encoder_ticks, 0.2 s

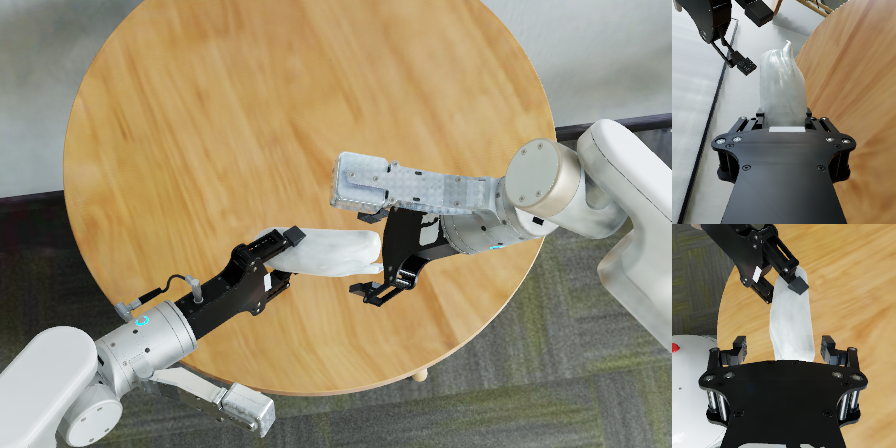R joints 50 26 -50 -85 3 45 63, 474 -16 155, 12 58 -80, 98 -19 1, 69. L joints -32 43 62 -76 34 -27 8, 493 64 108, 55 -81 -22, -35 2 -94, 38. Camera 178 40 1056, 34 -3 -94, -8 -100 0
2621,2348,1480,1085,2081,2561,2765,69,1687,2537,2758,1182,2433,1743,2140,38

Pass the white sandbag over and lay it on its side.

2632,2395,1488,1052,2095,2568,2793,69,1684,2538,2748,1182,2354,1750,2079,19
